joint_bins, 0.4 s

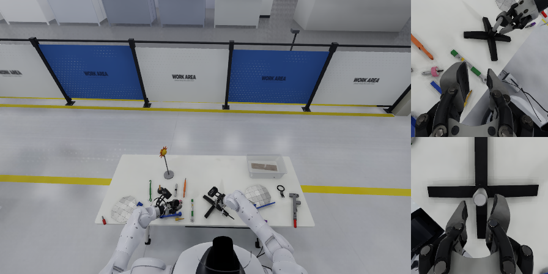R joints -45 -74 43 -76 -54 -12 63, 498 -29 69, 29 40 -87, 78 -63 -3, 40. L joints 82 -45 -81 -94 27 -39 -32, 436 218 161, 49 -78 -40, -71 -62 34, 28. Camera -101 44 1323, 70 2 -71, 3 -100 0

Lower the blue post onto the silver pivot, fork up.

126 164 150 89 157 106 141 86 91 144 155 125 74 209 49 58
